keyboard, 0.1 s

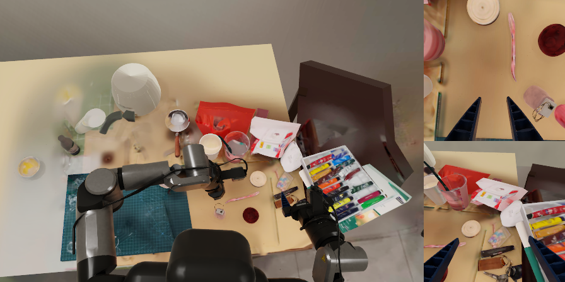R 288 1070 266, -19 56 81, 97 0 23, 101. L 24 1155 306, 29 96 6, 23 0 -97, 35. Camera 1246, 0 92 39, 100 0 0

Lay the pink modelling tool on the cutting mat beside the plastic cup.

L> d22 f6 s5 q1 l1 x1
